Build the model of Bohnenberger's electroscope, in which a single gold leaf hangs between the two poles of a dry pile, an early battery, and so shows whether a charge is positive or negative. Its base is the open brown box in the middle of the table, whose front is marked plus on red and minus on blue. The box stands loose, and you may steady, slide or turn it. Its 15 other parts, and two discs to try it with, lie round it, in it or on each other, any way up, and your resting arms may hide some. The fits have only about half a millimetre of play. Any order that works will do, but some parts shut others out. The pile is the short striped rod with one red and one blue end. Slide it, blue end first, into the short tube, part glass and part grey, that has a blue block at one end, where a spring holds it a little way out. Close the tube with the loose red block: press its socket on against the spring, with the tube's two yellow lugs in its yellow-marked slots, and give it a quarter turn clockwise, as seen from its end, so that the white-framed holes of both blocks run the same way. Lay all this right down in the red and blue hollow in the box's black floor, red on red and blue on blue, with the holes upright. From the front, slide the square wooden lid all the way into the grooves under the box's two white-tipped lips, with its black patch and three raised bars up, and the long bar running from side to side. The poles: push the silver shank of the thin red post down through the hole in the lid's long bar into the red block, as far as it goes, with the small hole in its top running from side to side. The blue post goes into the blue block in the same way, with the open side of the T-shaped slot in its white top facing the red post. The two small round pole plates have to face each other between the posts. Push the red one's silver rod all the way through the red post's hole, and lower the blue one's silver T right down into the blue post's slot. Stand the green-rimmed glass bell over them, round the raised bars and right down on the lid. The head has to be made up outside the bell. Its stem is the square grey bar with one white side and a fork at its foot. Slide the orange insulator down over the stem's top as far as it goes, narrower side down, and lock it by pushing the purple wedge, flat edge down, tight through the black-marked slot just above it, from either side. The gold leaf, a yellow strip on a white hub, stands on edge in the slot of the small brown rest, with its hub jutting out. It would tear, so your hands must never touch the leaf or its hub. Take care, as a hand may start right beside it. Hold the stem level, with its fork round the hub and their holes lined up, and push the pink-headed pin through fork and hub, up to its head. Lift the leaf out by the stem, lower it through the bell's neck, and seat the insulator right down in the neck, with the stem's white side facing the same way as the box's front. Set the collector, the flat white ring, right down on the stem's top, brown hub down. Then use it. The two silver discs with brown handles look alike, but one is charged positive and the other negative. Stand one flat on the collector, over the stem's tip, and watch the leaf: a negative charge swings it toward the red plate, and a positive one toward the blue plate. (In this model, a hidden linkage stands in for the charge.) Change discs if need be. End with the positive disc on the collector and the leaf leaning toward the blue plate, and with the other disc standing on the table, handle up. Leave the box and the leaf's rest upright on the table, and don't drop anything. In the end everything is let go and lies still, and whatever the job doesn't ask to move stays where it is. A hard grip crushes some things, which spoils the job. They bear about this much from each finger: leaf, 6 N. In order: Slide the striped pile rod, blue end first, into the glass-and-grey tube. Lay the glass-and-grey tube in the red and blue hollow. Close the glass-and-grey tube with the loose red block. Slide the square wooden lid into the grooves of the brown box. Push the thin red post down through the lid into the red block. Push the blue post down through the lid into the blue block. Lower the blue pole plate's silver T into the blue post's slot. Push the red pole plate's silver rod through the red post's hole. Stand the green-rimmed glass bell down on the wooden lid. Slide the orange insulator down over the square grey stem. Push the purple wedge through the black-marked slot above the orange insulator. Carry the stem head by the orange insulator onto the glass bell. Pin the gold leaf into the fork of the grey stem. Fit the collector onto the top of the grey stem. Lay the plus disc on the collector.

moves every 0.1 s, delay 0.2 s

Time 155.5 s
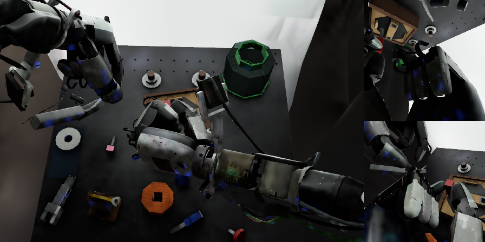C563 R491645331491573568599498515011 L473634334572561467491555583023

R495503504504498498494 L500501500
R496504504503498499494
R498504503 L501501499
R500505502
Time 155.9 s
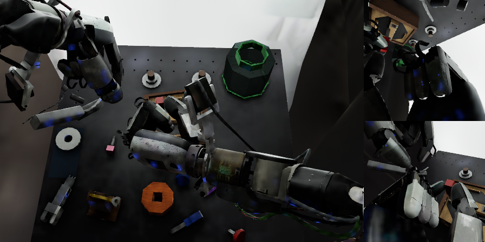C563 R489645333492568573598493518011 L473634334572561467491555583023

R500503501
hold
R500498502
R501496502
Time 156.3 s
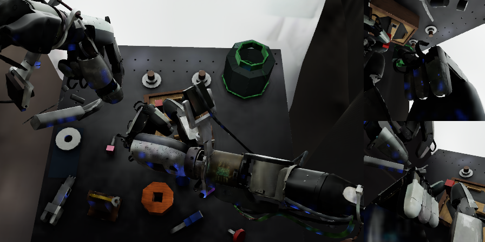C563 R488648333492568573598492518010 L473634334572561467492555583023

R501496502
R501496502
R501496502
R501497502
R501498502
R501499502
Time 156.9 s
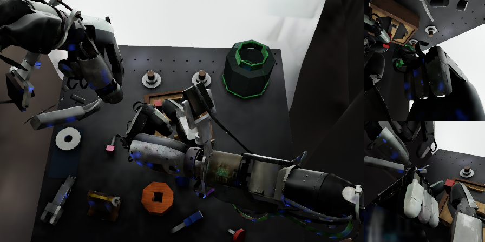C563 R488648333491568573598493519010 L473634334572561467492555583023

hold
hold
hold
hold
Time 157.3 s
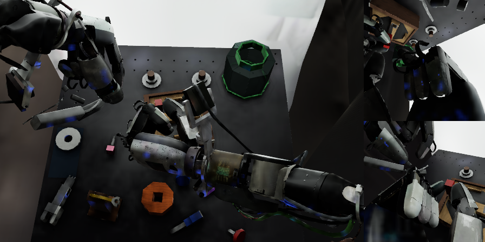C563 R488648333491567573598493519010 L473634334572561467492555583023

R499499501500502500494
R498497503500503500494
R497499502498503499494
R495498502498503500494
R494499500
R495500498
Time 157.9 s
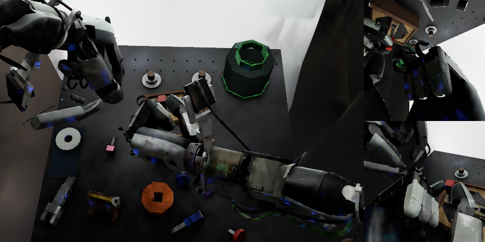C563 R490647336496568573599491514010 L473634334572561467492555583023

R496500497
R497500498
R497500498
R497500498
R497500498
R497500498
R498499499
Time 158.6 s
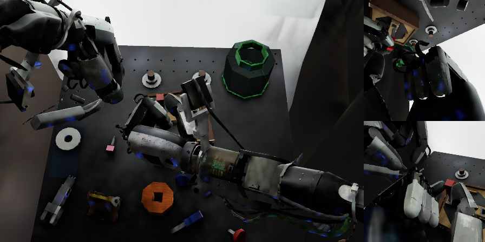C563 R489647336496568573599492513010 L473634334572561467492555583023

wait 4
R501503500
R502506501
R501508501
R501508501
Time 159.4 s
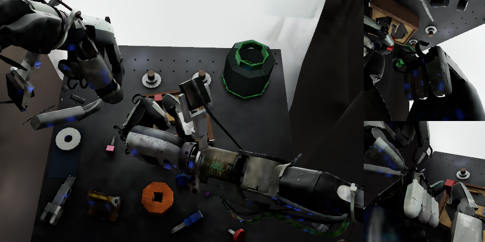C563 R488647335495568573599493513010 L473634334572561467492555583023

R502509500
R502508500
R501506500
R501504501
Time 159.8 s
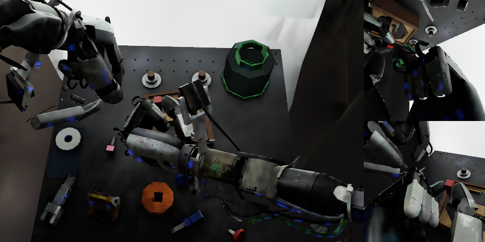C563 R488649335495568573599493514010 L473634334572561467492555583023

R501503500
R501503500
R501503500
R501503500
R501502500
R501502500
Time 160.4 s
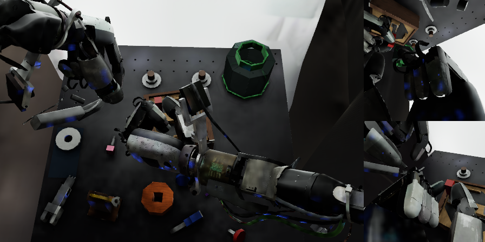C563 R488649335495568573599493513010 L473634334572561467492555583023

R500502500
R501502500
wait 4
R502501499
R503501498
R503500498
R504500498
R502501499
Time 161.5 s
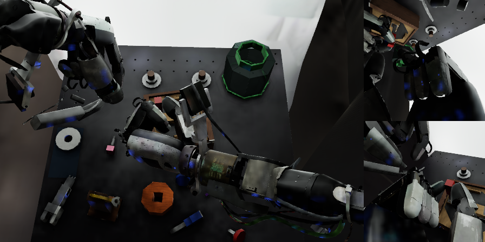C563 R488649335495568573599493514010 L473634334572561467492555583023

R501501500
R501502501
R501504501
R500501501
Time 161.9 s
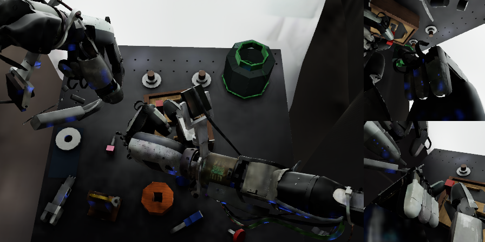C563 R488651335495568573599492514010 L473634334572561467492555583023

R500498501
R500496501
R500496501
R500496501
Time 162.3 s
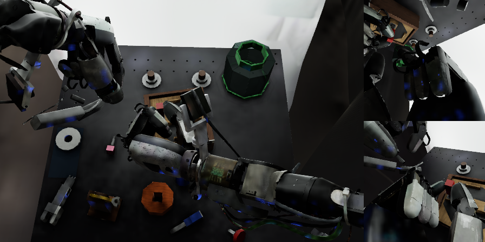C563 R488653334495569573599492514010 L473634334572561467492555583023

R500496501
R500497501
R500497501
R500498501
hold
R501500500502500500494
R501502500
R500503500502501500494
R500505500
R500508499
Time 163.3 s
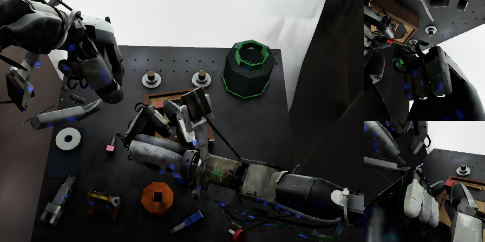C563 R488652335495567574599493513010 L473634334572561467492555583023

R500509499
R500510500
R500510500
R500509500
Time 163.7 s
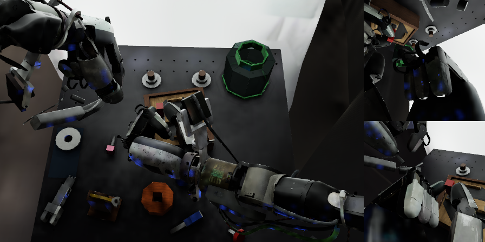C563 R488653335495566575599493513010 L473634334572561467492555583023

R501510499
R501508499
R500505500
R500504500
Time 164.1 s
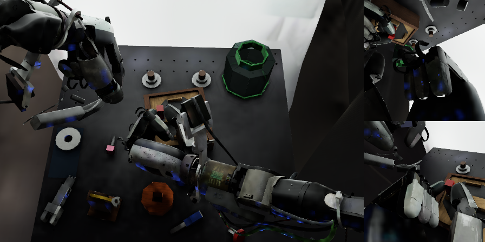C563 R488655335495565575599493513010 L473634334572561467492555583023

R501504500
R500503500
R500503500
R500502500
R501502499
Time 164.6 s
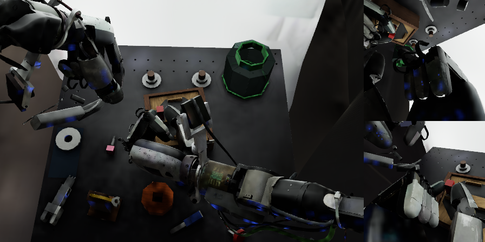C563 R488656335495566575599493513010 L473634334572561467492555583023

hold
hold
hold
hold
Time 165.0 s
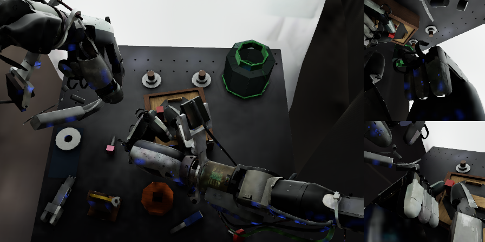C563 R488656335496566575599492513010 L473634334572561467492555583023

R500502500
R500503500
R500503500
R500503500
R500503500
R500503500
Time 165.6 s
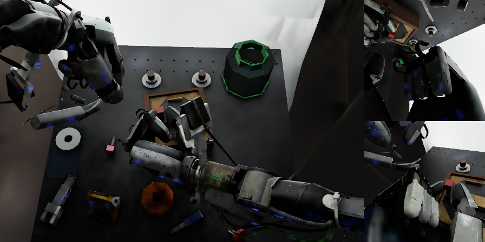C563 R488657335495565575599492513010 L473634334572561467492555583023

R500503500
R500503500
R501503500
R501503500
R501502500
R500502500
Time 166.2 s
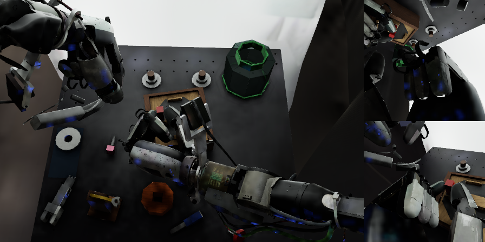C563 R488657335495565576599493513010 L473634334572561467492555583023

R501501500
R501500500500500500494
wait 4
R501501500500500500514
R500500500
R500500500500500500496
R499497500501500500495
R498494501
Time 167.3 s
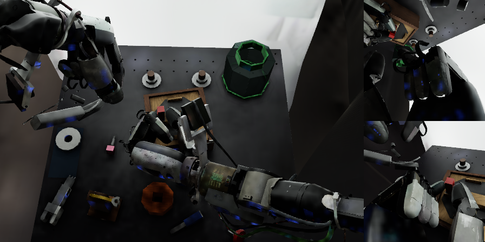C563 R489658334496566575599492513013 L473634334572561467492555583023

R499495501
R499495501
R499496501
R500497501501500501505
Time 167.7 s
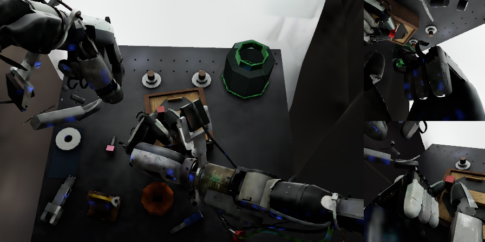C563 R489659334496566575599492512010 L473634334572561467492555583023

R500498501501500500505
hold
hold
hold
R500499500500500501509
